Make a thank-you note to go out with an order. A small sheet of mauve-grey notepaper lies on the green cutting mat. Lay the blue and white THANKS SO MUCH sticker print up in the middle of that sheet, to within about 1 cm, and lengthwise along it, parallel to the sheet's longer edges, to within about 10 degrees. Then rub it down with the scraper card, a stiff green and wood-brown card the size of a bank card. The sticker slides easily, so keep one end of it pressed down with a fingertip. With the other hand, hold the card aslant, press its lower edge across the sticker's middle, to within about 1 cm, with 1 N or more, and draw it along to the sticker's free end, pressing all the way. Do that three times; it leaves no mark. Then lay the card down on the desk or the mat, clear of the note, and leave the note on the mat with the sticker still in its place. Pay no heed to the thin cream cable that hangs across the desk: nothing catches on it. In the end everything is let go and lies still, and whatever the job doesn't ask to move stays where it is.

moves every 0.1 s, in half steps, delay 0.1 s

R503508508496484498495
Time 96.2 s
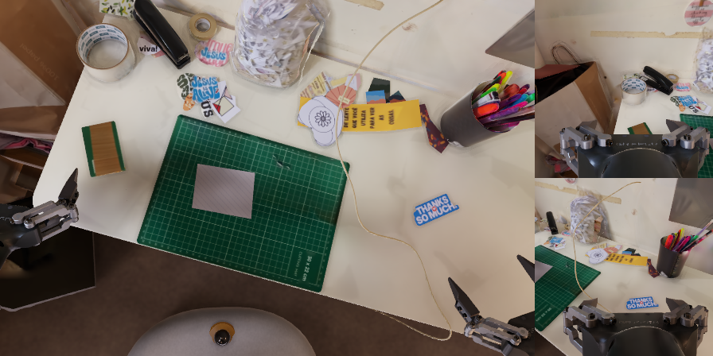C577 R588640253479560577596499527102e583596108 L443633284507556583599504489102e376593154

R506516517494468497495
R517518524493462495493
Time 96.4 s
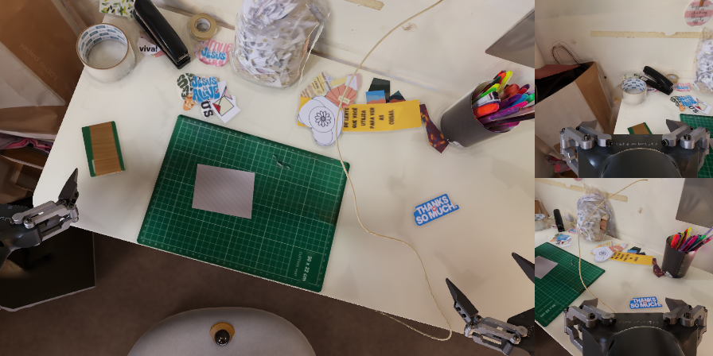C577 R587641253472561574594500535100e590595110 L443633284507556583599504489102e376593154

R517522522491462495495e629464565
R519520524491464493492e621456570
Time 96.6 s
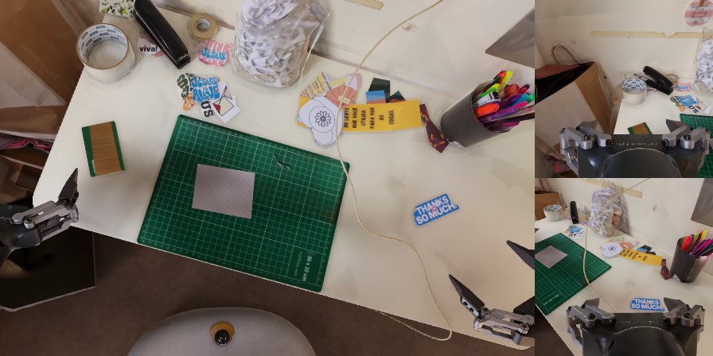C577 R588642255465563570589500545097e599595115 L443633284507556583599504489102e376593154

R517524520491462493494
R515522522493462495492
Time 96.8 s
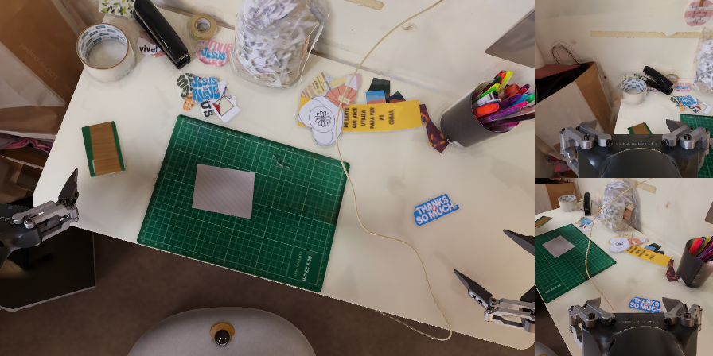C577 R590644258456566561580499560092e614589124 L443633284507556583599504489102e376593154

R517522522491464493495
R515522522493464493493
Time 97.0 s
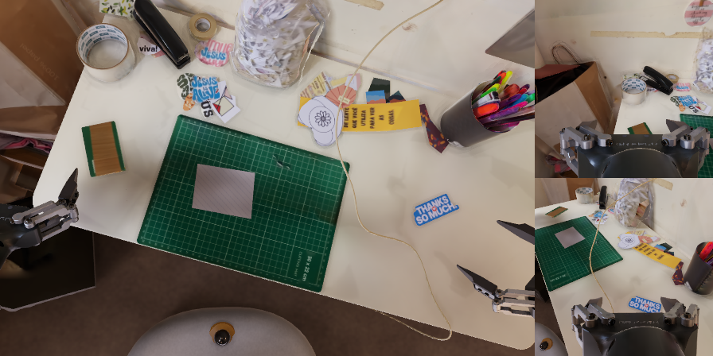C577 R591646260449568552571499571088e623586132 L443633284507556583599504489102e376593154

R515520524495462493495
R517522522493462491492
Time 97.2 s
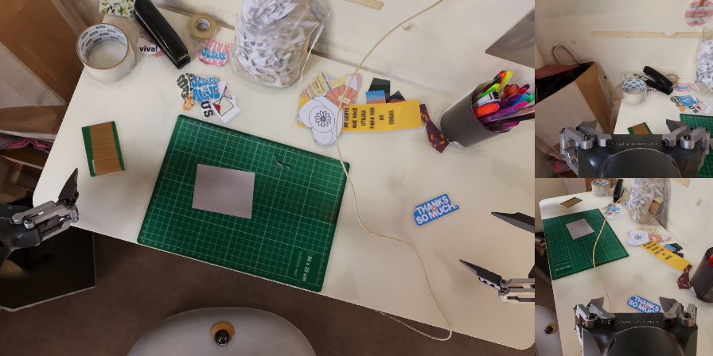C577 R592648262444571543560499580084e630582142 L443633284507556583599504489102e376593154

R517520522493464491494
R517520522495464491492
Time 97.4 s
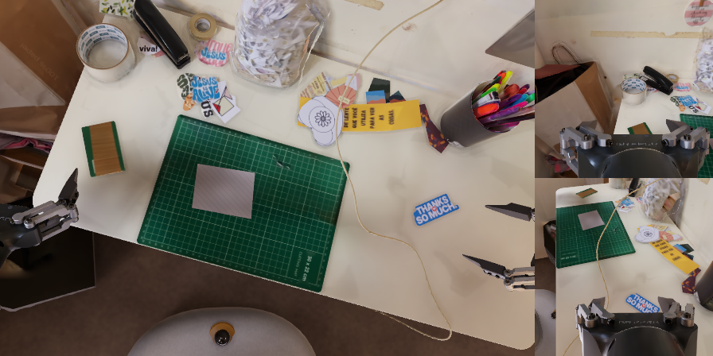C577 R593650264441573534548499588080e636577152 L443633284507556583599504489102e376593154

R519522522495462491495
R521522522497462488492
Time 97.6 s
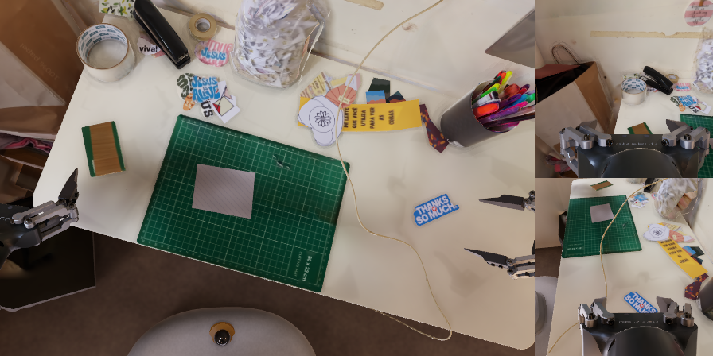C577 R593652266438575524536499593075e641571163 L443633284507556583599504489102e376593154

R525520521497464488494
R513516527499464492492e482564571
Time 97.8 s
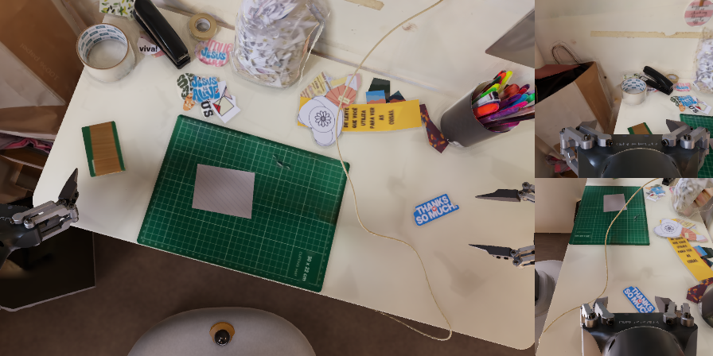C577 R596655267439578513521500598071e642570172 L443633284507556583599504489102e376593154

R504514536501466494495e479558575
R508514533501464492494
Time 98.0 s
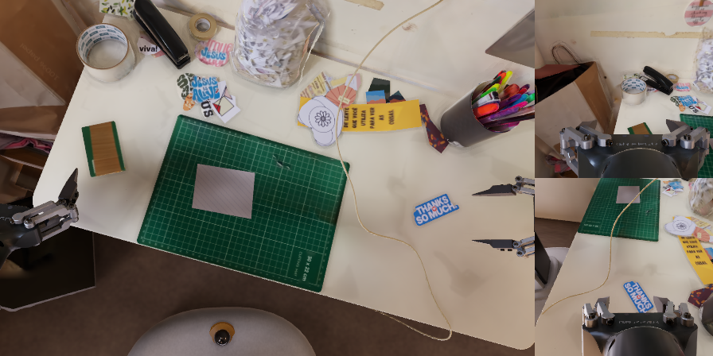C577 R597657269441580505508500600067e640576179 L443633284507556583599504489102e376593154

R508516531501464494500
R501508522502482498500
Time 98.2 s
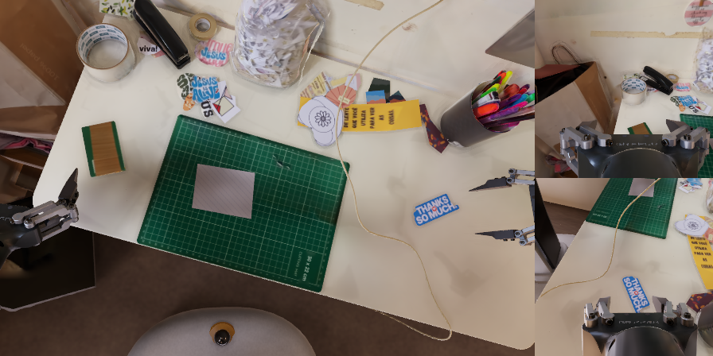C577 R598658272443582497494500600064e638581187 L443633284507556583599504489102e376593154

R506510515502484496500
R508512513501476494500e502470548
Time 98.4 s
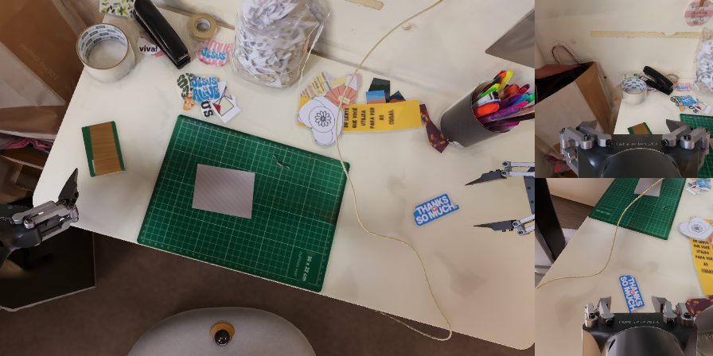C577 R598659274444583494489499599062e637581191 L443633284507556583599504489102e376593154

R506512513501478494500e500468550
R507506509500488496500
